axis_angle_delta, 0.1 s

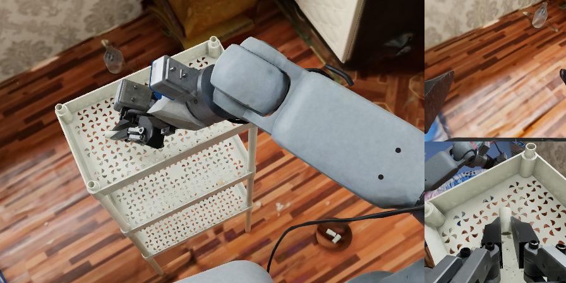R 398 64 826, 29 66 -69, 92 -40 0, 12. L 658 450 382, 74 -32 -59, -37 -93 3, 101. Camera -2 -5 1658, 37 -8 -92, -32 -95 -5

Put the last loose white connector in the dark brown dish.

right position: 0.7 -3.9 3.1; rotation: 0.95 -0.28 -0.16 3.0; gripper: 0.0
